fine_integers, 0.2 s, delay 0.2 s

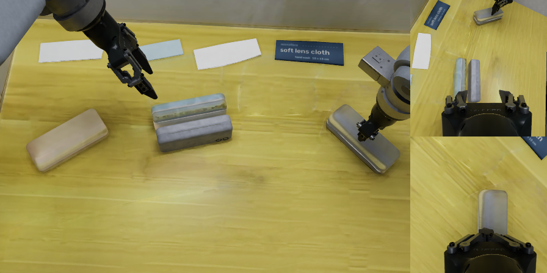R 424 -392 48, 7 4 -100, 45 -89 0, 0. L 555 0 225, -28 -41 -87, -96 5 29, 64. Camera 96 21 1005, 39 -10 -91, -25 -97 0
42372,-39159,4797,-30329,-7204,-1238,0,55494,-37,22511,18726,-18397,1257,6415

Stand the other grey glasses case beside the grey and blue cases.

41666,-40072,6581,-30264,-7181,-1371,4000,55594,-738,22234,18730,-18364,1269,6567
